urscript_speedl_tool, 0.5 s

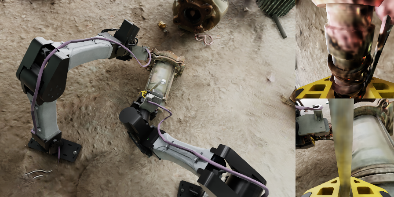R 52 614 283, 19 25 95, 92 29 -26, 8. L -28 658 536, 17 77 62, -17 64 -75, 27. Camera 747, 8 91 40, 100 -9 0

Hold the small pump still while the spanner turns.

speedl(in_tool([-0.005, -0.003, -0.016, -0.02, 0.01, -0.04]), a=5) # right
rq_move(255) # right
speedl(in_tool([0.000, 0.000, 0.000, 0.00, 0.00, 0.00]), a=5) # left
rq_move(255) # left
